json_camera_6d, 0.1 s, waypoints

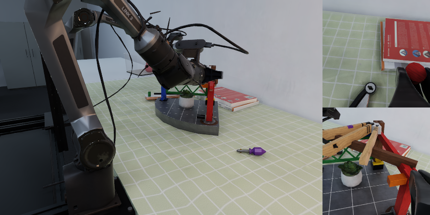R 126 -99 652, 45 -10 89, 89 9 -44, 0. L 105 -215 1009, 71 38 60, 52 29 -80, 20. Camera 337, 0 -94 -34
{"right": {"position": [0.126, -0.099, 0.652], "rotation": [0.040, -0.991, -0.127, 0.892, 0.093, -0.442], "gripper": 0.000}, "left": {"position": [0.105, -0.215, 1.009], "rotation": [0.473, -0.881, -0.004, 0.524, 0.285, -0.802], "gripper": 0.020}}

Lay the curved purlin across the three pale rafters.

{"right": {"position": [0.126, -0.099, 0.652], "rotation": [0.044, -0.991, -0.126, 0.893, 0.096, -0.440], "gripper": 0.000}, "left": {"position": [0.101, -0.211, 1.000], "rotation": [0.470, -0.882, 0.018, 0.562, 0.284, -0.777], "gripper": 0.016}}
